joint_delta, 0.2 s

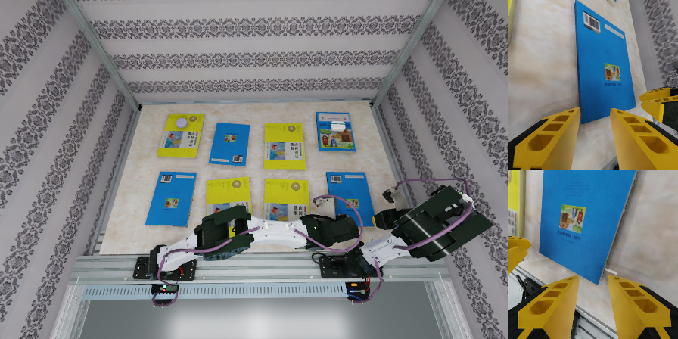R joints -61 92 49 -66 -23 -75, 144 -427 39, 19 45 -87, 23 -89 -40, 39. L joints -81 136 102 -13 -27 -75, 148 -276 43, 52 -54 -66, -13 -82 56, 38. Camera -102 2 848, 49 1 -87, -1 -100 -1

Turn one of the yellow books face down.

R557460573383447592499 L541435508445528550499
